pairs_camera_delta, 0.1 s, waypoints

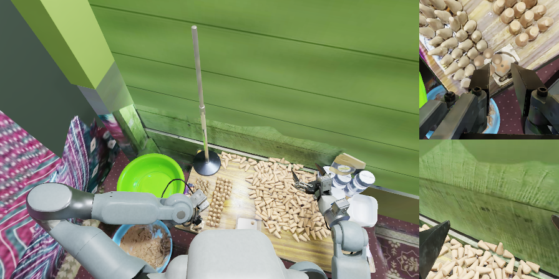R 376 109 1007, -24 -69 68, 96 -25 9, 101. L -52 328 1062, 15 37 92, 66 65 -37, 21. Camera 1176, -2 -50 -87

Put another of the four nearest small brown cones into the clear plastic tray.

L: position x=-44 y=+18 z=+23 rotation rx=-0.9 ry=-0.4 rz=-0.1 grip=-1
